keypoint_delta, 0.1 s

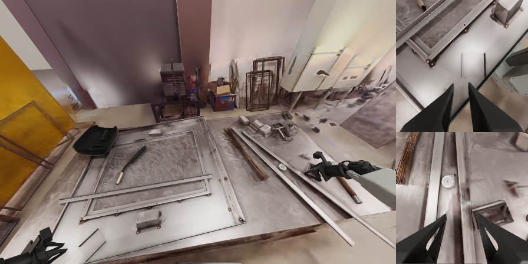R 643 668 384, -26 84 47, 88 1 47, 63. L -546 667 53, 31 85 42, 81 0 -59, 28. Base. Camera 750, -1 67 74, 100 1 0

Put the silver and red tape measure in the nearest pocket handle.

R491500498495501495500500504 L500500500496500503504500497 B500500500
